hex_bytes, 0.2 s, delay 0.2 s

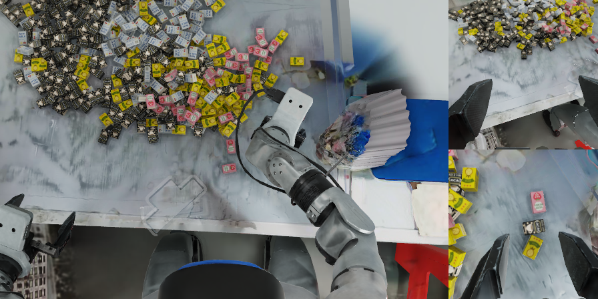R 121 1033 234, 31 85 43, 86 -6 -50, 47. L -281 879 66, 29 58 76, 94 -2 -34, 82. Camera 1076, 0 98 18, 100 0 0

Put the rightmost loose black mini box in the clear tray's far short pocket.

7DC7FB84A7EF8138026D5800800800800800800000
